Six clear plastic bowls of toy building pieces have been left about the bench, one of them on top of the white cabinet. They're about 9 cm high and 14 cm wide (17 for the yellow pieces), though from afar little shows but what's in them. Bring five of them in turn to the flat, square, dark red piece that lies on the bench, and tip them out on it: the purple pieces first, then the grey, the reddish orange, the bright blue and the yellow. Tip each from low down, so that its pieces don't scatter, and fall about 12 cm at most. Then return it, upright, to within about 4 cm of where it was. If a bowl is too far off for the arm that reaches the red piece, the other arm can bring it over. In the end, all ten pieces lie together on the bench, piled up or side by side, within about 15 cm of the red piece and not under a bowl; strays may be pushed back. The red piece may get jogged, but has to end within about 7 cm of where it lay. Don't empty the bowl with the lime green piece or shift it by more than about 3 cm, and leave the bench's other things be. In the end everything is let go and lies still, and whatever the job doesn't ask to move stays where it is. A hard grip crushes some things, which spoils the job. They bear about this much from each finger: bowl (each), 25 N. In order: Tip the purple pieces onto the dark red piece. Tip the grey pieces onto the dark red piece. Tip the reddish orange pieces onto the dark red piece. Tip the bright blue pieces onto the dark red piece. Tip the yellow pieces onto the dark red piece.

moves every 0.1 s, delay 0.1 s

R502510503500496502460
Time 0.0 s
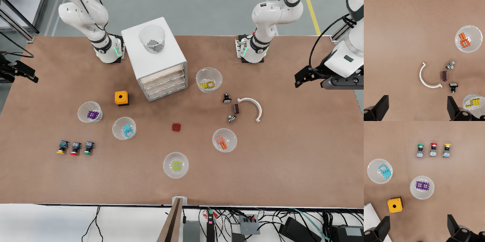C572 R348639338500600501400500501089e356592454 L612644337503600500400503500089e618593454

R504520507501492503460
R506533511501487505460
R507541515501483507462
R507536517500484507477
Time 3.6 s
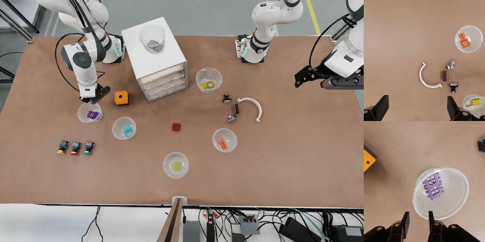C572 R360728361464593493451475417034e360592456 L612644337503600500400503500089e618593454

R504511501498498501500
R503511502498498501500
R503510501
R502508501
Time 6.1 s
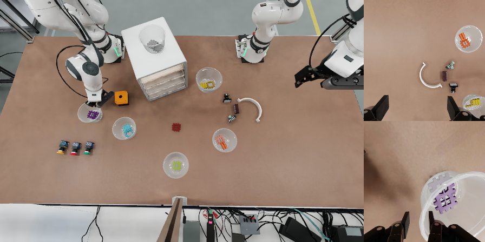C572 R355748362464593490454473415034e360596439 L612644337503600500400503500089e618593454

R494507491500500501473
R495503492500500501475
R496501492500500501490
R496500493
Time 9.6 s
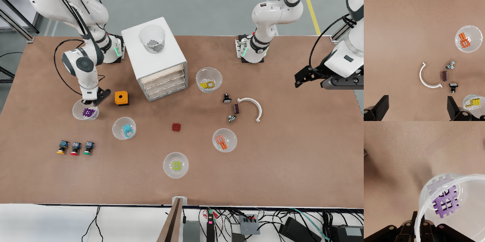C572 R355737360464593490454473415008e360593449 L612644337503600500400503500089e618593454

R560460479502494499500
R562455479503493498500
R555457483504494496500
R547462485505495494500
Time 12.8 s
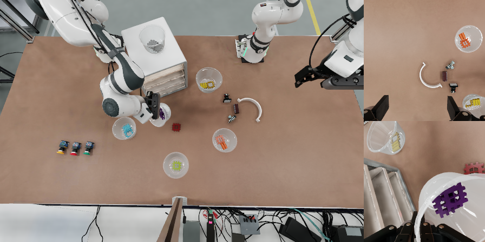C572 R461716352533583544497548412008e377612414 L612644337503600500400503500089e618593454

R542516497509498485500
R542516498509498485500
R542517499510499484500
R542518500510499483500
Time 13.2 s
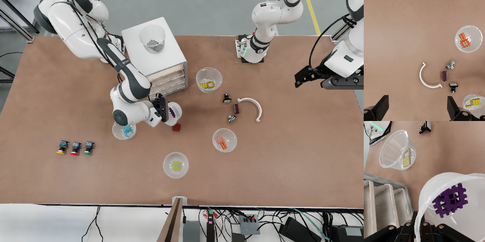C572 R475721355543573553508555417008e380621406 L612644337503600500400503500089e618593454

R539518499510500484500
R534516496512500482500
R529513494514500481500
R516508488515501481500
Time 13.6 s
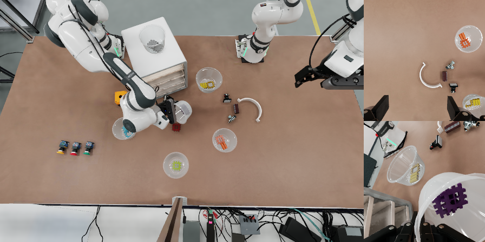C572 R487726358553559561519561423008e382631399 L612644337503600500400503500089e618593454

R505503482515501482500
R496500479514502485500
R492497479512502488500
R492497480511502489500
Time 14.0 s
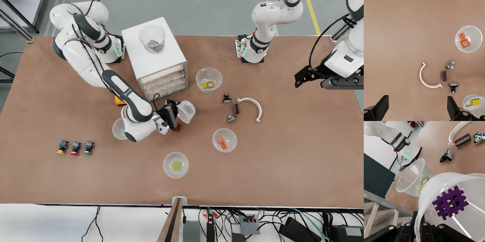C572 R490727357561540568530568433008e380643393 L612644337503600500400503500089e618593454

R493497483510501490500
R493498484510501491500
R493500484510501491500
R492502484510502491500
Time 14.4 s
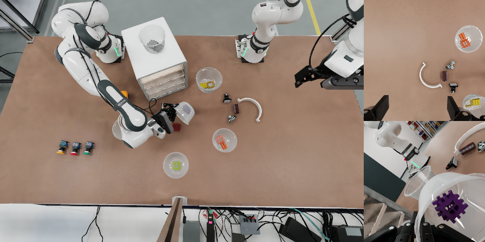C572 R488725354564528571537571440008e378652389 L612644337503600500400503500089e618593454

R491502484510502491500
R490503484510502491500
R490503484510501491500
R490503484510501491500
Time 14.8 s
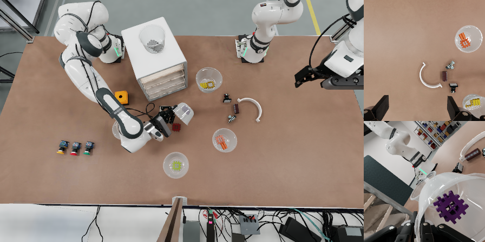C572 R485725351566516573543572446008e377660387 L612644337503600500400503500089e618593454

R491504484510502492500
R493505486509502494500
R493505486509502494500
R492504487509501495500
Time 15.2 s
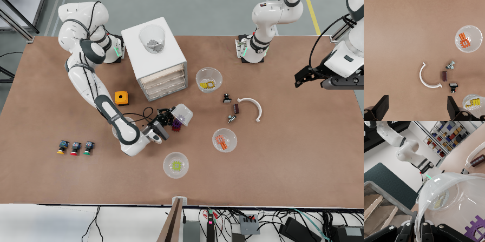C572 R483725349567504574549572451008e376670386 L612644337503600500400503500089e618593454

R493504487508501496500
R495505489507502499500
R497505491505502501500
R499504494504501502500
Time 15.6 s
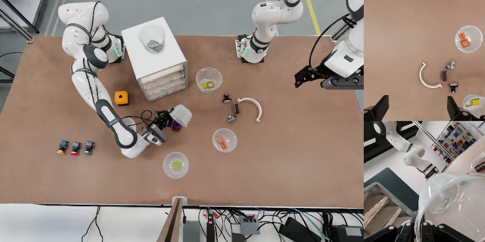C572 R482725347567497574554571454008e377677386 L612644337503600500400503500089e618593454

R499502496504500503500
R499502496504500503500
R499505497503500503500
R500506498
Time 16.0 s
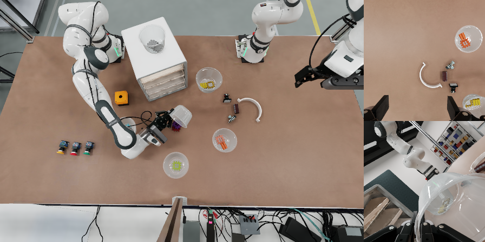C572 R482725346568495573553572456008e377679386 L612644337503600500400503500089e618593454

R500505500
R500503501
R500502502
hold
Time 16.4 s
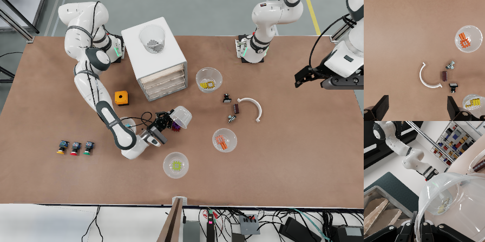C572 R482726345568494573552574457008e378681386 L612644337503600500400503500089e618593454

hold
R498501501
hold
hold
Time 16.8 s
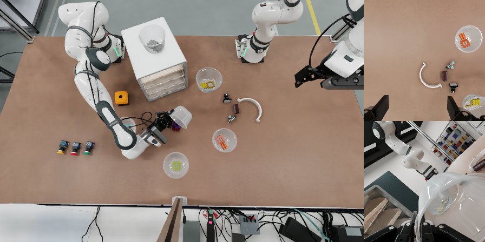C572 R482726345568495573552574457008e378682386 L612644337503600500400503500089e618593454

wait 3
R501489505497500504500
R503479509494500507500
R493471508490500513500
R481466508486499519500
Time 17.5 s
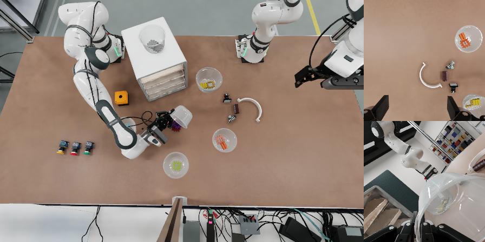C572 R482725345568496573552573456008e378680386 L612644337503600500400503500089e618593454

R463469504485499522500
R450476500486500524500
R452487500489501520500
R451494500490502520500
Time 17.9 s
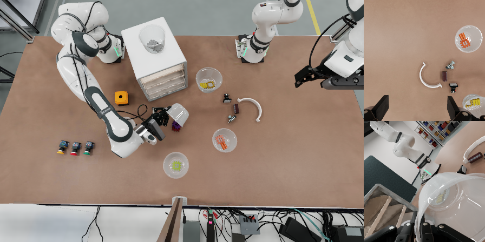C572 R478713345564517574541574447008e373658386 L612644337503600500400503500089e618593454

R452498500490502520500
R460500501491503517500
R457497501490503518500
R453495501488503520500
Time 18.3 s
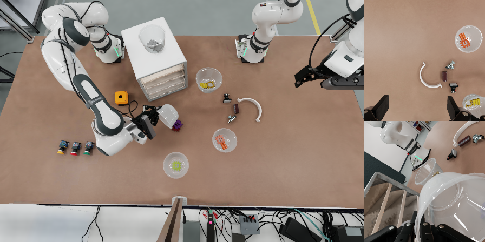C572 R464710343559538572527574439008e369642390 L612644337503600500400503500089e618593454

R458496502490503517500
R455494503489504518500
R452494504488504519500
R457497504490504516500
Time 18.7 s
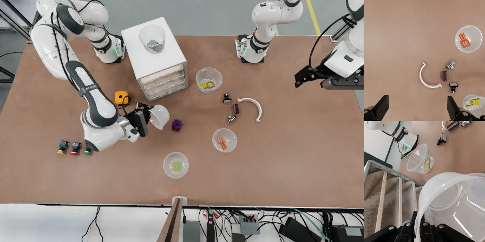C572 R455708342552552568516572432008e367632395 L612644337503600500400503500089e618593454

R454496506489504517500
R450497506488505518500
R455499506489505516500
R452498508488505516500
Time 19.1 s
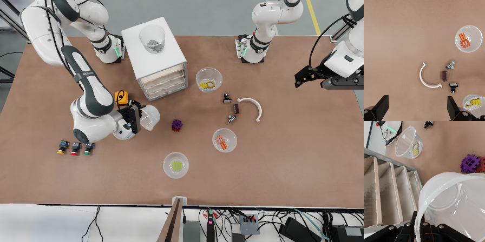C572 R442706342542568560502565424008e366620403 L612644337503600500400503500089e618593454

R449498509488505517500
R454499509489505515500
R451499511488505515500
R448500512487506516500
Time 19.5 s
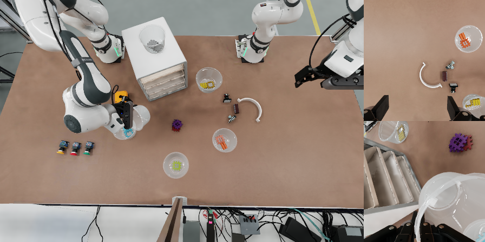C572 R431705343531580552491557418008e365612412 L612644337503600500400503500089e618593454

R452500511488506515500
R450501513488506515500
R448502514487506515500
R451503514488505514500
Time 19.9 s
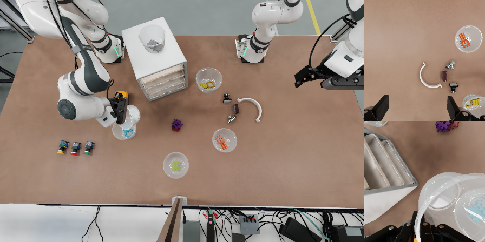C572 R420706344521588543482547414008e365605420 L612644337503600500400503500089e618593454

R449504515488506514500
R447505516487506515500
R449506516487506514500
R449509517487506513500
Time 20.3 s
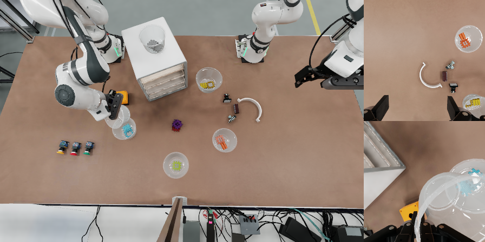C572 R406708346507595531471532410008e364599431 L612644337503600500400503500089e618593454

R448512518487506513500
R447514518486506513500
R447518519487506512500
R449520520487506511500
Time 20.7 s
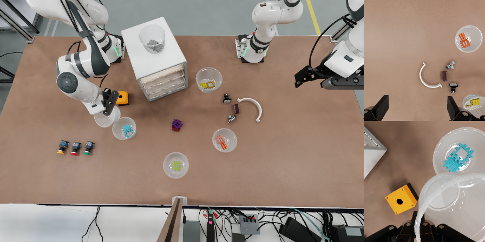C572 R393712349494598520464517408008e364596439 L612644337503600500400503500089e618593454

R449522520487505511500
R460516517490504508500
R461517516490504507500
R460518515490505508500
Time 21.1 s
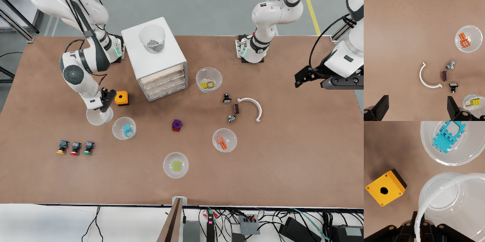C572 R381720352484598511460503408008e363594445 L612644337503600500400503500089e618593454

R455521515489505509500
R463516515491505506500
R463517516491505506500
R461518515490505506500
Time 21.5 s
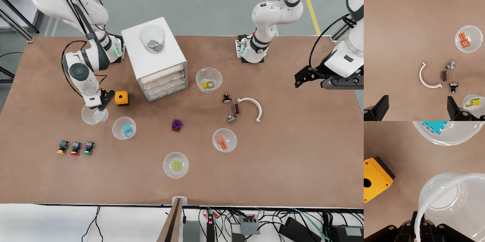C572 R372727354475597504458493410008e363594446 L612644337503600500400503500089e618593454

R457521516489505507500
R465517516491504505500
R468521516492504504500
R472523513493503504500
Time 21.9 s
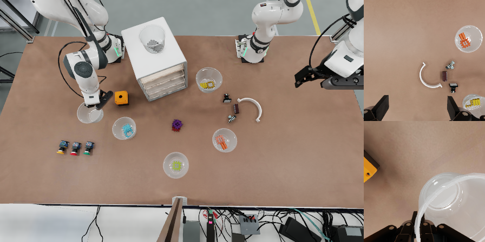C572 R362734356468595496456482412008e362594446 L612644337503600500400503500089e618593454

R474526512494503503500
R480524511496503501500
R486526508497503499500
R490524506498503499500
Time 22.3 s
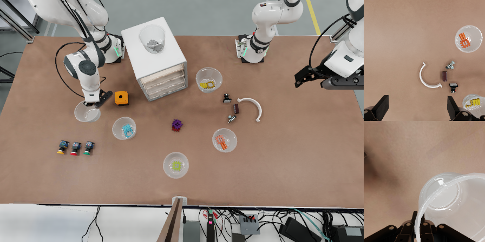C572 R356739359463592491457474414008e361594445 L612644337503600500400503500089e618593454

R492523505499503499500
R493521505500502498500
R494518504
R494516502499502498500
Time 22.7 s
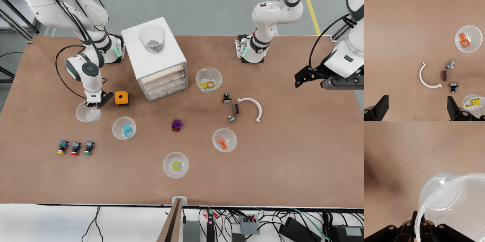C572 R355745360462592490456472414008e360595440 L612644337503600500400503500089e618593454

R494514501499502498500
R494514501499502498500
R494514501500502498500
R494511500500502498500
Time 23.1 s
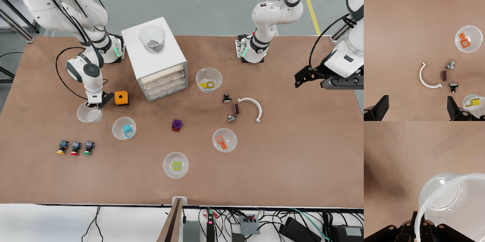C572 R355748360462592489456472415008e359596438 L612644337503600500400503500089e618593454

R495509500500502498500
R495507499500502498500
R495505500
R495505500
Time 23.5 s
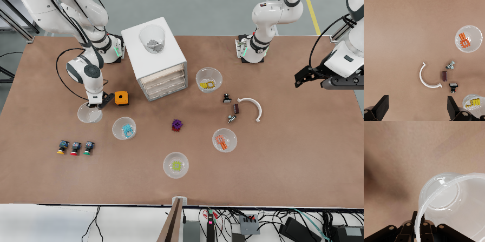C572 R355749360462592490456472414008e359597436 L612644337503600500400503500089e618593454

R495505500
R496504501
R497503501
R499502501
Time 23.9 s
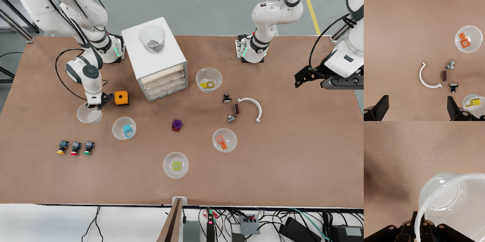C572 R354750360463592490455473415008e358597435 L612644337503600500400503500089e618593454

hold
hold
hold
hold
R500499500500500500526
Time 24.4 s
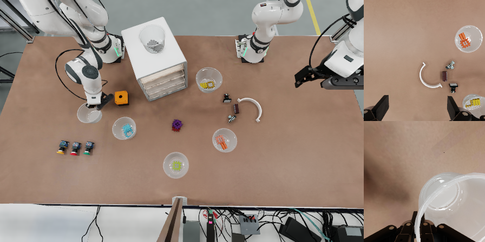C572 R353750360463593490454473415008e358597435 L612644337503600500400503500089e618593454

R501498500500500500526
R505486501500500500525
R510475503500500500513
R519455507
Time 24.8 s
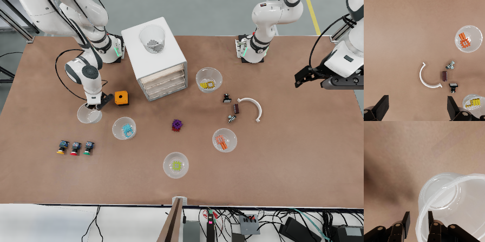C572 R354750360464593490454473416033e359597436 L612644337503600500400503500089e618593454

R525437511
R531425521
R536421530500498503500
R526441532500498503500
